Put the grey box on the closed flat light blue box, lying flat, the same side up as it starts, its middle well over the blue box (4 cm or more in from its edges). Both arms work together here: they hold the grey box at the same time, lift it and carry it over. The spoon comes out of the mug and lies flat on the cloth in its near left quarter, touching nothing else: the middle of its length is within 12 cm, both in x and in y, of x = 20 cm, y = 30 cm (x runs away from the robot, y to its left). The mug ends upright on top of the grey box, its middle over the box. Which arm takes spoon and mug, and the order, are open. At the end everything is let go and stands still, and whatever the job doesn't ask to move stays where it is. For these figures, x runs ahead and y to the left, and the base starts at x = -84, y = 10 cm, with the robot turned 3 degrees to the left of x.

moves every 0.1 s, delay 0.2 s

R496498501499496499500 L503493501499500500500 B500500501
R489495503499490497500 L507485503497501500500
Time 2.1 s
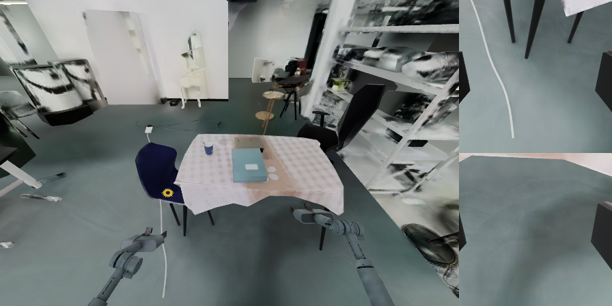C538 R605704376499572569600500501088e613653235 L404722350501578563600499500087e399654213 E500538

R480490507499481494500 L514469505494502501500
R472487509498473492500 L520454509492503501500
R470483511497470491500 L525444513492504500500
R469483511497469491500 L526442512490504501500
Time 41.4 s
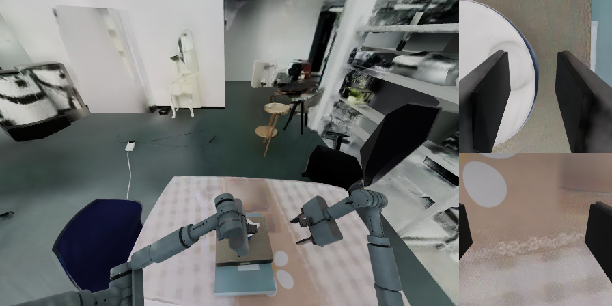C538 R577674329466593511498487599079e612651249 L520664318525596512501512401032e432633281 E500538

L496461497
L480472506
L463486514
L449494519
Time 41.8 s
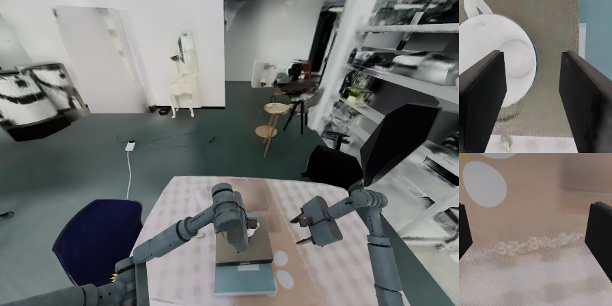C538 R577674329466593511498487599079e612651249 L518651317525596512500512401036e433631283 E500538

L443496521
L456497516e463501507
L472498510e474499506
L487499505
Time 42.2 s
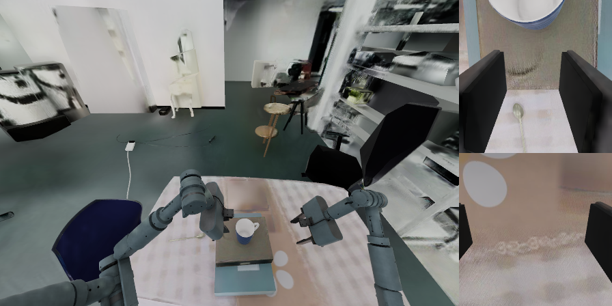C538 R577674329466593511498487599079e612651249 L498648324525596512501512401036e422632286 E500538

L496499502
hold
hold
hold
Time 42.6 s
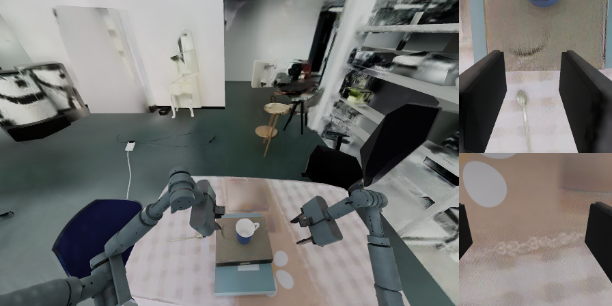C538 R577674329466593511498487599079e612651249 L493648326525596512501512401036e416631287 E500538

hold
hold
hold
hold
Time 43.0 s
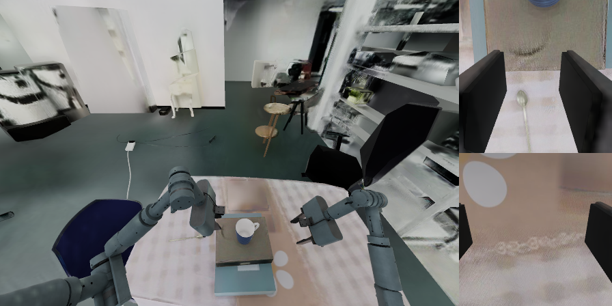C538 R577674329466593511498487599079e612651249 L493648326525596512501512401036e416631287 E500538

hold
hold
hold
hold
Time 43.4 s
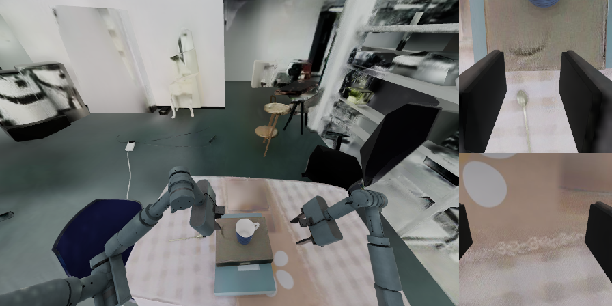C538 R577674329466593511498487599079e612651249 L493648326525596512501512401036e416631287 E500538

hold
hold
hold
hold
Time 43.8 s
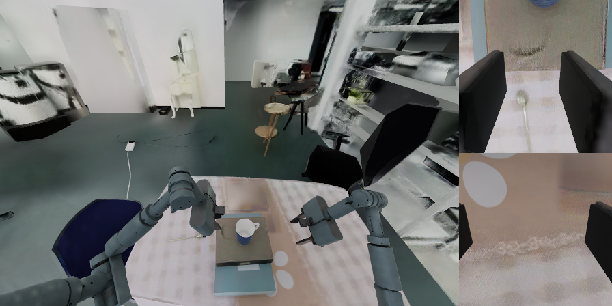C538 R577674329466593511498487599079e612651249 L493648326525596512501512401036e416631287 E500538

done
